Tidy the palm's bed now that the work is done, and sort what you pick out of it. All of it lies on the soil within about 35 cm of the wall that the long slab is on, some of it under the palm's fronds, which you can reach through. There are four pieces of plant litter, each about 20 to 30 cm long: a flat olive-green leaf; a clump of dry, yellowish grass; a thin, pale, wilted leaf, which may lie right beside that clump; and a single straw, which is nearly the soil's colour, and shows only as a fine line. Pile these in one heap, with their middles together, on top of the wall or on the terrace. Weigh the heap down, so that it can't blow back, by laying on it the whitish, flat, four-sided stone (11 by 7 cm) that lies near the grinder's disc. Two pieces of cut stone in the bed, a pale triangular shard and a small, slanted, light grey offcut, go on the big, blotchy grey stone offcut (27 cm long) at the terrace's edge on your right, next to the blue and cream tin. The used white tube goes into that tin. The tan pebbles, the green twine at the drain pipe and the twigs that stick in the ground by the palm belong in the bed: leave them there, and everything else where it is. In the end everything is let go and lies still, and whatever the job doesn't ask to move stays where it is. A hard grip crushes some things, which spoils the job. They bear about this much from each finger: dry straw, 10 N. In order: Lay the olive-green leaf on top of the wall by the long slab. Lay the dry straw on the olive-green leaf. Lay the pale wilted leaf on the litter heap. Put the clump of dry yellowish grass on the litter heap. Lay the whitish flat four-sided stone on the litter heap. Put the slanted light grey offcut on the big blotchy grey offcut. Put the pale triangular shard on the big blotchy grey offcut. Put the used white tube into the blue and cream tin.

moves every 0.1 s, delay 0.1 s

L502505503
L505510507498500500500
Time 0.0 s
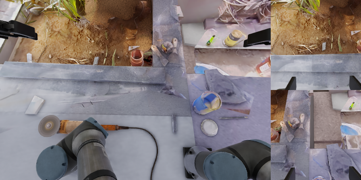C569 R593589322500587548600502497088 L410585327497586550600504497087

L510522515496499499500
L515533522494499498500
L522549533491499498460
L529561541489499497460
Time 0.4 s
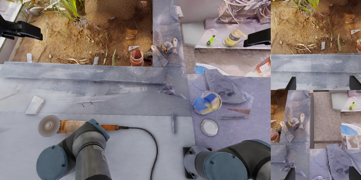C569 R593589322500587548600502497088 L412589330498588548600504498087

L535573549487498497460
L539581554485498497490
L542586557484498496463
L543589559484498496478
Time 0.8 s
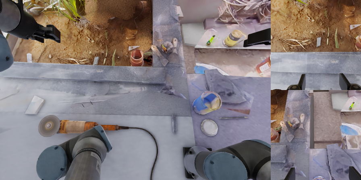C569 R593589322500588548600502497088 L420605341500592539600501499053

L544591559483498496491
L544591560483498496490
L544590560484498497500
L544590560484498497500
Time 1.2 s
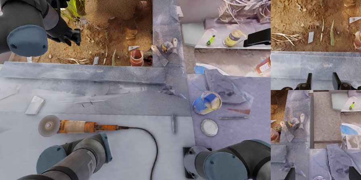C569 R593589322500588548600502497088 L430626356503597526600497500037

L543591560484498497500
L543591560484498497500
L541593556483497496500
L539595552483497496500
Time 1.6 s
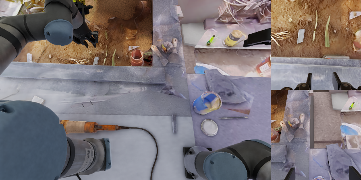C569 R593589322500588548600502497088 L440648370505599512600494503038

L534594543486498497500
L530592535490499498500
L524590525494499499500
L520588518496500499500
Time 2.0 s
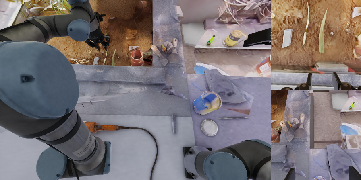C569 R593589322500588548600502497088 L447667380508600501600492505038

L515580511
L511573506
L508560502
L506549500
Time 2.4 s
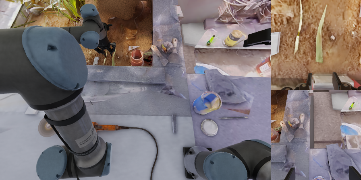C569 R593589322500588548600502497088 L452689385509600498599492506038

L504536499
L503526499
L502517499
L501510499
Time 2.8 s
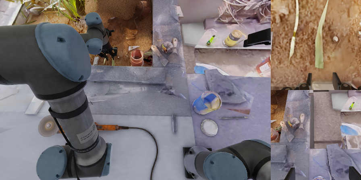C569 R593589322500588548600502497088 L453698385509600498599491505038

L501506499
L500504499
L500503499
L500502499
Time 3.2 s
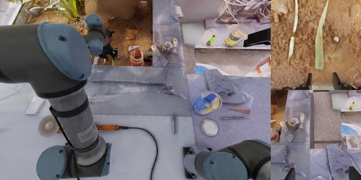C569 R593589322500588548600502497088 L453700385509600498599491505038

hold
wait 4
L500506500
L500512501
L501525501501499499500
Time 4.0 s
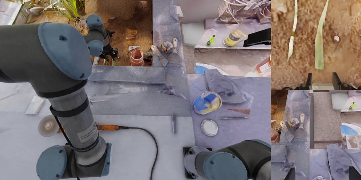C569 R593589322500588548600502497088 L453701385509600498599491506038

L501536502
L502539501
L502539501
L502532501
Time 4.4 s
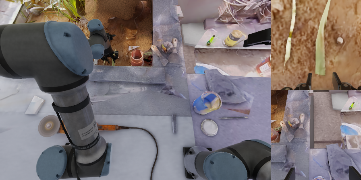C569 R593589322500588548600502497088 L453707385509600498599491506038

L502525500
L502518500
L502512500
L501509500
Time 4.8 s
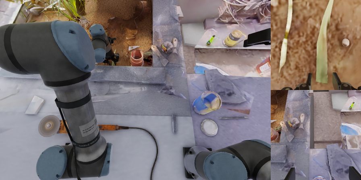C569 R593589322500588548600502497088 L454715385510600499599490506038

L501507500
L501506500
L501505500
L501503500
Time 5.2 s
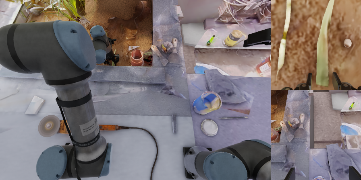C569 R593589322500588548600502497088 L454717385510600499599490506038

hold
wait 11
L501500499
L500498499
L500498499500501500462
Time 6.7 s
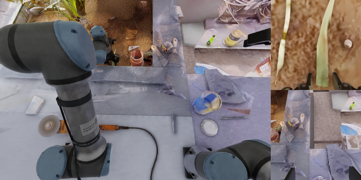C569 R593589322500588548600502497088 L454717385510600499599490506038

L500498499500501500462
L501498499500500500462
hold
L501499500500500500475
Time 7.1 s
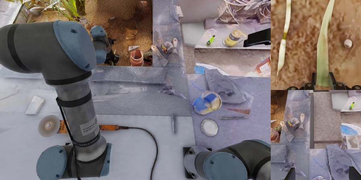C569 R593589322500588548600502497088 L454717385510600499599490506023

L500500500500500500479
L500500500500500500479
L500500500500500500479
hold
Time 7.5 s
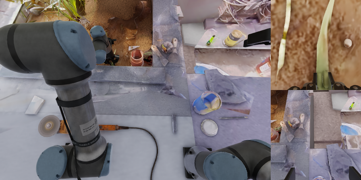C569 R593589322500588548600502497088 L454717385510600499599490506021

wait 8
L500492500
L500485500
L500468500
L500451501
L500429501
L500411502
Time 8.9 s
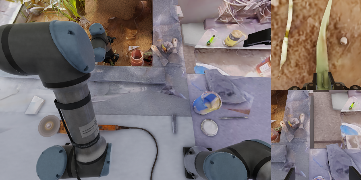C569 R593589322500588548600502497088 L454711385510600498599490506020

L500395501
L500385501
L499379500
L499376499
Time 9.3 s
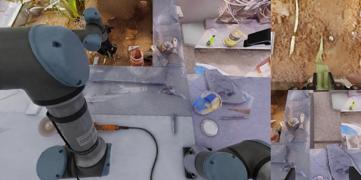C569 R593589322500588548600502497088 L454688385510600498599490506020

L490379489
L481381479
L468401464500486501490
L457420453499472502490
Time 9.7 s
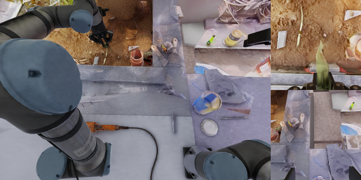C569 R593589322500588548600502497088 L452660383510600498599490507020

L444447438499460503490
L434470427498452503490
L427487418498449503490
L423498413498448503490
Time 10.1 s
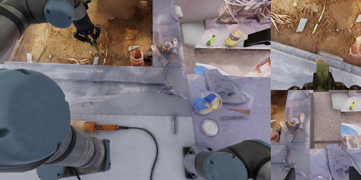C569 R593589322500588548600502497088 L439645370508600500594492535020

L420505411498448503490
L419508410498448504490
L419510409498448504490
L419511409498448504490
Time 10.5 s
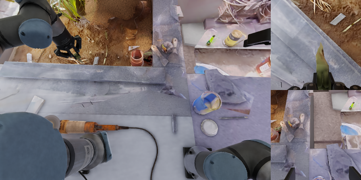C569 R593589322500588548600502497088 L420645349505600501570496571020

L424513410498448504490
L429515411498447504490
L454523421498455503490
L478529432499462502490
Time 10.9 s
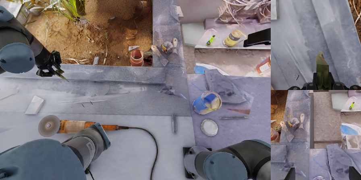C569 R593589322500588548600502497088 L401648327502600501533499594020

L511536450499475502490
L535540466500485501490
L552543478500492501490
L562544486500496501490
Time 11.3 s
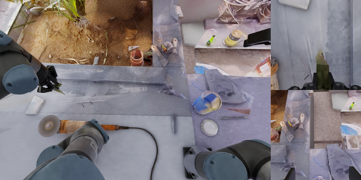C569 R593589322500588548600502497088 L401656313500600500509500600020

L564544490
L564544492
L562544494
L561544494
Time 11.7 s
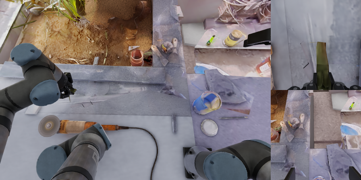C569 R593589322500588548600502497088 L416667311500600500507500600020

L559545494
L559545494
L555543495
L551540495
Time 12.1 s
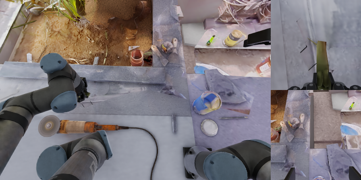C569 R593589322500588548600502497088 L431678310500600500506500600020

L545535496
L539530496
L533525497
L529522497
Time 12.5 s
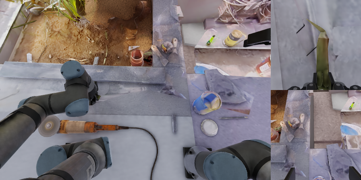C569 R593589322500588548600502497088 L442687309500600500506500600020

L523517498
L518513498
L512508499
L507505499
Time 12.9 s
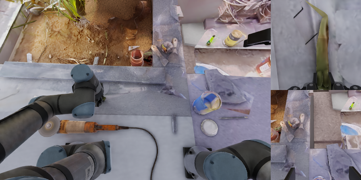C569 R593589322500588548600502497088 L448691309500600500506500600020

L504503500
L502501500
hold
hold
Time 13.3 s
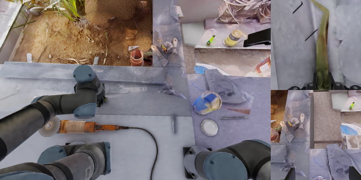C569 R593589322500588548600502497088 L449692309500600500506500600020

hold
hold
L499500500500500500522
L499500500500500500522
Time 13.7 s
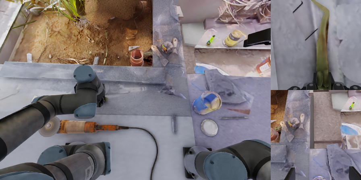C569 R593589322500588548600502497088 L450692308500600500506500600020

L499500500500500500522
L499500500500500500522
L500500500500500500516
hold
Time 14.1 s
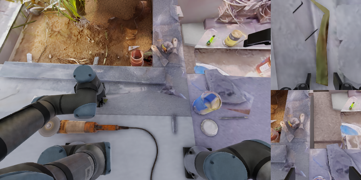C569 R593589322500588548600502497088 L449692309500600500506500600041

hold
hold
L500493500500500500540
L500486500500500500540
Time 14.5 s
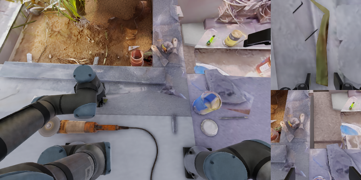C569 R593589322500588548600502497088 L449692309500600500506500600042

L498470501500500500540
L497455503500500500540
L481442514500506500533
L467434524500512500518
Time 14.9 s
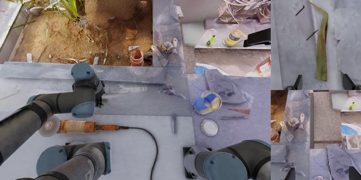C569 R593589322500588548600502497088 L449686309500600500507500600076

L445445538500521501505
L427459549501529502506
L414474558501534502500
L406486563501537502500
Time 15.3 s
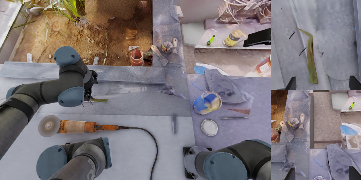C569 R593589322500588548600502497088 L438673317499600500522500598087

L402493566500538503500
L400497567500538503500
L399499568500538503460
L398500568500538503460
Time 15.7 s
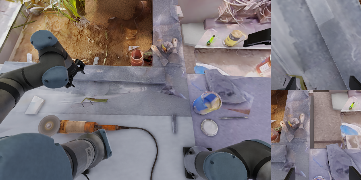C569 R593589322500588548600502497088 L415670332497600501551501586087

L398500568500538503460
L398500568500538502490
L398501568500538502460
L398501568500538502460
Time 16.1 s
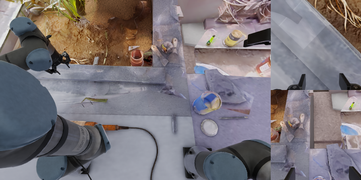C569 R593589322500588548600502497088 L391670349495600502575502566053

L399501568500538502470
L399501568500538503469
L400501568500538503480
L400501568501538503494
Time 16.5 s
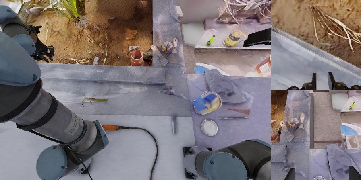C569 R593589322500588548600502497088 L366670365494600504592504539020

L400502568500538502500
L400502568500538502500
L401507568500540502500
L402512567500541502500
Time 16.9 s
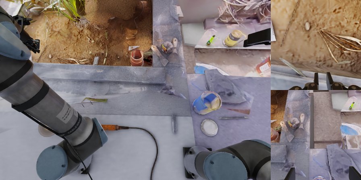C569 R593589322500588548600502497088 L342670382494600506600506508017

L413527561500536502500
L423541554500531502500
L441557543500521501500
L455570533500513501500
